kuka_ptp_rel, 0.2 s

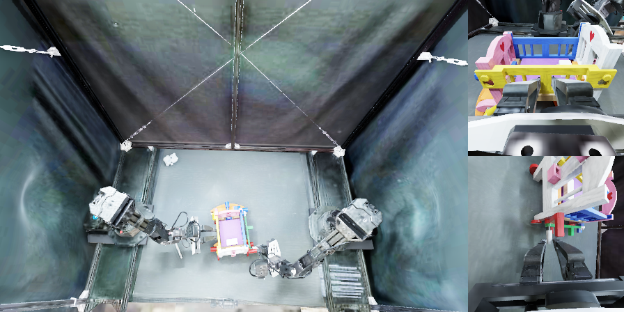R joints 41 8 41 -64 51 70, -103 -126 57, 42 57 -71, 80 13 59, 12. L joints -23 11 60 -36 -59 12, -50 63 98, 13 -96 -26, -99 -14 0, 15. Camera -262 9 1215, 47 -1 -88, 2 -100 2

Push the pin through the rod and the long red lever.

R: PTP_REL {A1 -0.17, A2 0.13, A3 -0.17, A4 -0.06, A5 -0.06, A6 -0.13}
R: GRIP(0.0)
L: GRIP(0.0)
